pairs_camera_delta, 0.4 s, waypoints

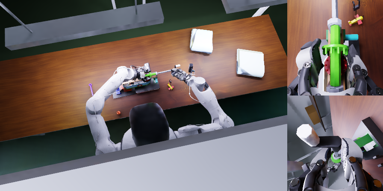R 238 -201 1319, -65 -53 55, 10 65 75, 18. L 50 -165 1313, 80 -6 59, 21 96 -18, 46. Camera 1425, -1 -23 -97

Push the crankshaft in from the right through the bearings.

R: position x=-19 y=+5 z=-1 rotation rx=+0.1 ry=-0.1 rz=-0.2 grip=-14 | L: rotation rx=+0.0 ry=+0.0 rz=-0.1 grip=-17
